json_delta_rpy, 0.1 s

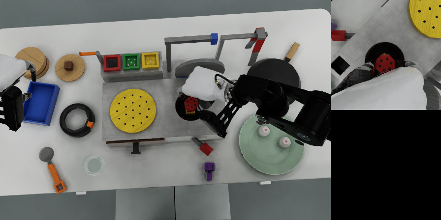R 410 -61 84, -15 23 -96, 69 72 7, 35, tips -1 121 194, 1 174 211, -15 120 159, -37 126 154, -58 132 150. L 430 314 216, 4 -19 -98, 96 -26 9, 28, tips 6 105 200, 7 167 213, 18 115 159, 40 119 155, 62 123 151. Camera 150 -4 866, 30 1 -95, -5 -100 -3

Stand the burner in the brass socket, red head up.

{"right": {"position": {"x": 0.7, "y": 0.9, "z": -0.9}, "grip": 0.00}, "left": {"grip": 0.33}}
